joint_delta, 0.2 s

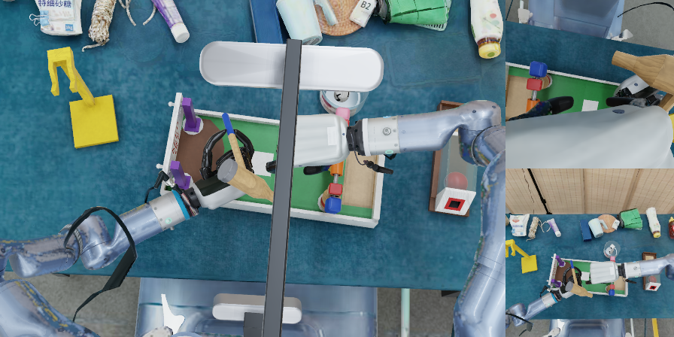R joints 78 -64 -10 -69 -129 77 36, 331 -43 229, -27 20 -94, -11 97 24, 42, tips -8 91 122, -23 124 145, -25 79 89, -39 79 74, -58 82 68. L joints -30 -95 -20 -81 126 48 125, 410 69 187, 100 5 9, 7 -96 -25, 12, tips 2 99 115, 23 110 141, 24 77 86, 39 75 74, 56 75 66. Camera 32 7 1244, 28 2 -96, 6 -100 0

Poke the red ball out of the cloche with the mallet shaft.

R500500500500500500500507t500500500m500500500 L429445499564521448537488i500500500
